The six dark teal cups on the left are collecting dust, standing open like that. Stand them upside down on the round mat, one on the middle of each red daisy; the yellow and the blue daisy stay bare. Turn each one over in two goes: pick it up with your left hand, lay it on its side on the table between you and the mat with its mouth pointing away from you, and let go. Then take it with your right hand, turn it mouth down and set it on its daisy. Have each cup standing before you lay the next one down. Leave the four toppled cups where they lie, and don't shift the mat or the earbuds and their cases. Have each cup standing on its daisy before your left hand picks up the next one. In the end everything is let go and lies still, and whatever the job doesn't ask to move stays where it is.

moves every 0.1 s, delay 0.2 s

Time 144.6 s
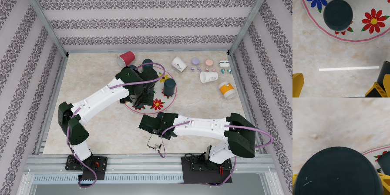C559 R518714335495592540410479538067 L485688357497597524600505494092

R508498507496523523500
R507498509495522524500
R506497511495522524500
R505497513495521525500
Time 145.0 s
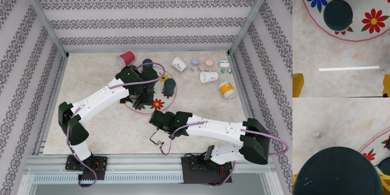C559 R524713336487591539426465557067 L485688357497597524600505494092

R504496515495521525500
R503496516495520525500
R501495518495519525500
R499495519495519526500
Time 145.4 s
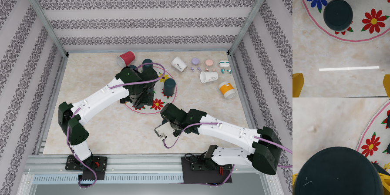C559 R530711340478590539448456573067 L485688357497597524600505494092

R497495521495518526500
R496495522495518527500
R494494524496517528500
R492493526497517528500
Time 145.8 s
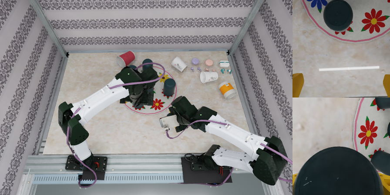C559 R535711344470587539474453584067 L485688357497597524600505494092

R488492528497516528500
R486491530498516529500
R483492532498516529500
R482495533497517529500
